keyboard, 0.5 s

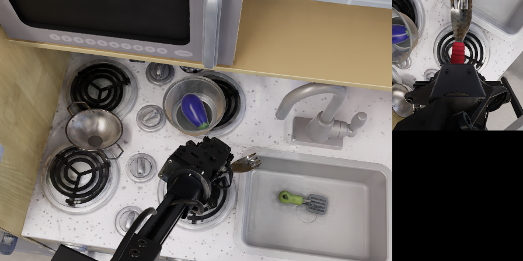R 3 713 205, -8 99 13, 35 15 -92, 22. Camera 821, 0 93 37, 100 0 0

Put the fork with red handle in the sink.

> d51 f13 s9 k1 e10 l1 x22
